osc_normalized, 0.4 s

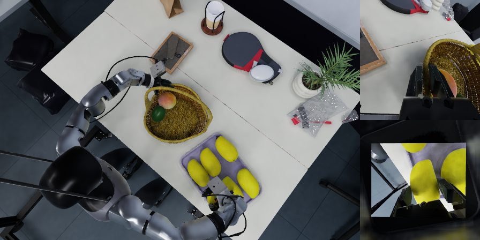R 215 -337 55, -12 20 -97, 95 -25 -17, 58. L 444 91 75, 56 -64 -53, -51 -77 39, 11. Camera 146 -216 1075, 20 18 -96, 65 -76 0

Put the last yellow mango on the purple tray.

[0.009, -0.015, -0.056, 0.019, -0.006, -0.002, 0.42, 0.000, 0.000, 0.000, 0.000, 0.000, 0.000, 1.00]
